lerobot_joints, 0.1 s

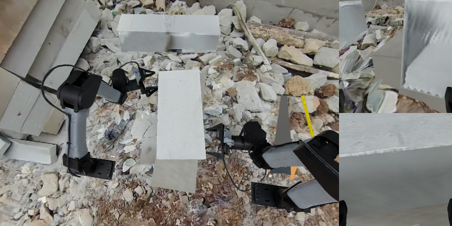R joints 37 108 18 58 -49 -23, 179 -105 138, -1 94 -34, 100 0 -2, 98. L joints -10 143 63 64 53 10, 472 185 109, 43 -89 -16, -89 -45 4, 97. Camera 52 -3 831, 32 11 -94, 14 -99 -7
{"right_j1.pos": 37.1, "right_j2.pos": 107.9, "right_j3.pos": 18.4, "right_j4.pos": 58.3, "right_j5.pos": -49.0, "right_j6.pos": -23.3, "right_grip.pos": 99, "left_j1.pos": -9.6, "left_j2.pos": 142.6, "left_j3.pos": 63.0, "left_j4.pos": 64.0, "left_j5.pos": 53.4, "left_j6.pos": 10.2, "left_grip.pos": 99}

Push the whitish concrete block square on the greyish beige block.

{"right_j1.pos": 35.5, "right_j2.pos": 108.3, "right_j3.pos": 18.5, "right_j4.pos": 57.6, "right_j5.pos": -50.2, "right_j6.pos": -24.0, "right_grip.pos": 100, "left_j1.pos": -9.6, "left_j2.pos": 140.2, "left_j3.pos": 55.9, "left_j4.pos": 68.2, "left_j5.pos": 50.5, "left_j6.pos": 9.6, "left_grip.pos": 100}
